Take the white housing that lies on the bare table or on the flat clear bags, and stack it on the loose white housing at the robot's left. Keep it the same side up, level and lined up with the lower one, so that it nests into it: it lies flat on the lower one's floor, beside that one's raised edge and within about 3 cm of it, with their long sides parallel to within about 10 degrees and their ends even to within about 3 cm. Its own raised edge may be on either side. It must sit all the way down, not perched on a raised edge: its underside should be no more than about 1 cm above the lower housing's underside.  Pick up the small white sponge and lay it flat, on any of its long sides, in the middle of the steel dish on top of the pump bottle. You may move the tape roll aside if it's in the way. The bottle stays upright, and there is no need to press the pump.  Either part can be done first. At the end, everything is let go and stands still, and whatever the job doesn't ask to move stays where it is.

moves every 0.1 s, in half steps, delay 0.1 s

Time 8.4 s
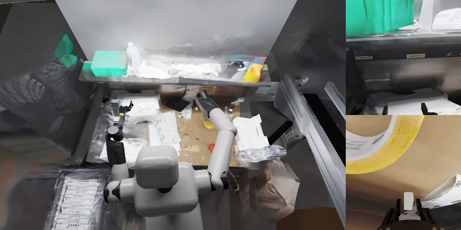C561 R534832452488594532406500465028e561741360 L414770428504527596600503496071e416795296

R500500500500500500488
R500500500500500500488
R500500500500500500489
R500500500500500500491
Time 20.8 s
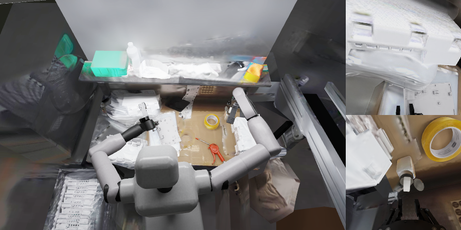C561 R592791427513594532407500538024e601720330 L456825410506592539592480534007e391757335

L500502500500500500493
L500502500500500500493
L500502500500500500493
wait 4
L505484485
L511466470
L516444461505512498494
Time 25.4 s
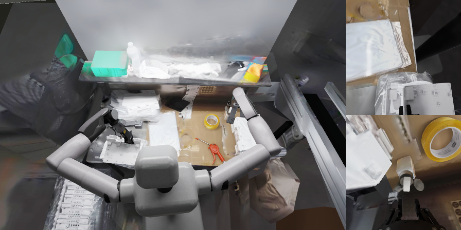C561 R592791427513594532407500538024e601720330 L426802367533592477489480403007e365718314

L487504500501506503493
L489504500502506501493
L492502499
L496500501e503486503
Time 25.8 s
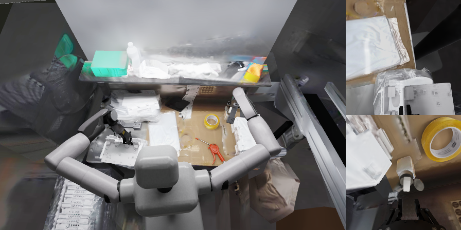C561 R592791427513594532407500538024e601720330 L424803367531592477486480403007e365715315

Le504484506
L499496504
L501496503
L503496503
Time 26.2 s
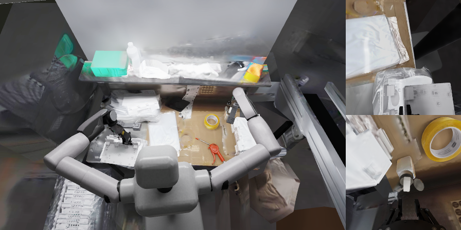C561 R592791427513594532407500538024e601720330 L423803366531592477486480403007e366714315

L503498503
L503498503
L503498503
L501498503
L502498501
L502498501
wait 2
L504510512500502500493
L506520519
L505520517
L505518510e513492522
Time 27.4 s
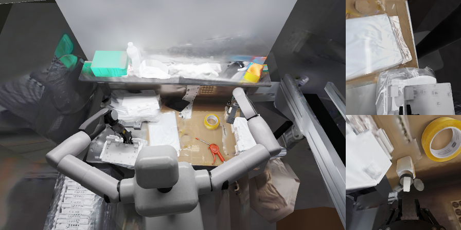C561 R592791427513594532407500538024e601720330 L424806369531592476485480403007e367714318

L506518508e512490519
L497516508
L500512506
L501514503
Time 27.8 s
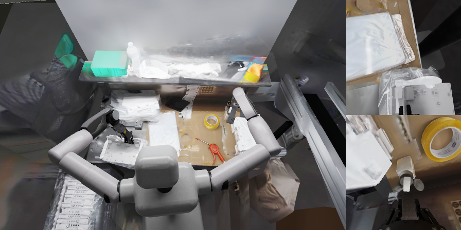C561 R592791427513594532407500538024e601720330 L425809371531592477485480403007e369713321

L502514501
L500514500
L500510500
L500506500
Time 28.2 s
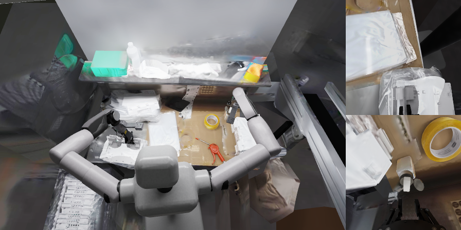C561 R592791427513594532407500538024e601720330 L425811371531592476485480403007e369714321

hold
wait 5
L500500500500502500514
L500500500500502500508
L501500498499500502505
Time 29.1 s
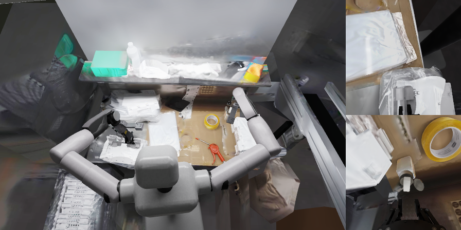C561 R592791427513594532407500538024e601720330 L425812371531592476484481403015e370714322

hold
hold
hold
L493484502
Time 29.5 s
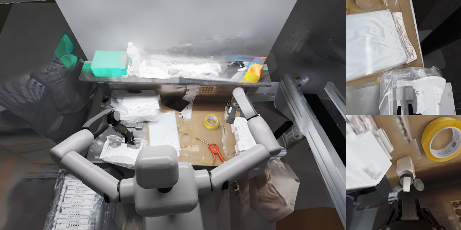C561 R592791427513594532407500538024e601720330 L425812371531592476485480403014e370713322

L487468506
L483448517
L482436521
L484430522
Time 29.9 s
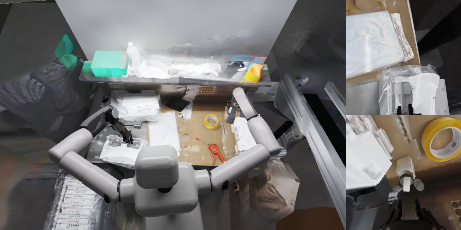C561 R592791427513594532407500538024e601720330 L422803372530592475484479404014e369711320

L484430520
L488444517
L492460512
L497478508e503480497
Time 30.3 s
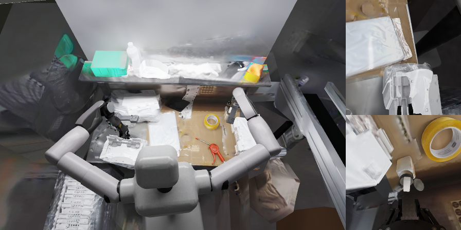C561 R592791427513594532407500538024e601720330 L420793374531592476484480403014e369708319

L498490506
L499496504
L499496502
L501496503
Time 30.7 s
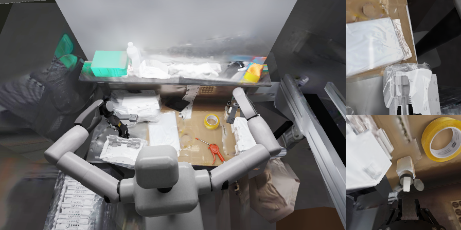C561 R592791427513594532407500538024e601720330 L419792375530592476484480403014e370706319

hold
hold
hold
hold
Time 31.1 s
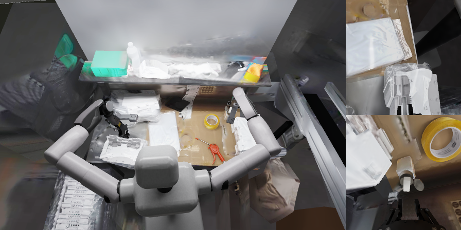C561 R592791427513594532407500538024e601720330 L419792375530592476484480403014e370706319

hold
hold
hold
hold
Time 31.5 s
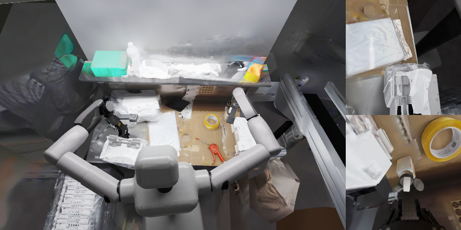C561 R592791427513594532407500538024e601720330 L420792375531592476484480403014e370706318

hold
hold
hold
hold
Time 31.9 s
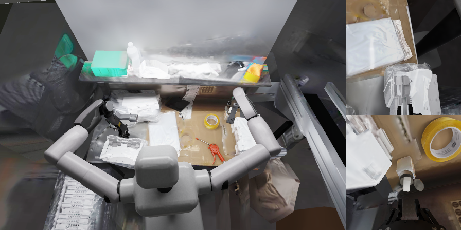C561 R592791427513594532407500538024e601720330 L420792375531592476484480403014e370706318

done
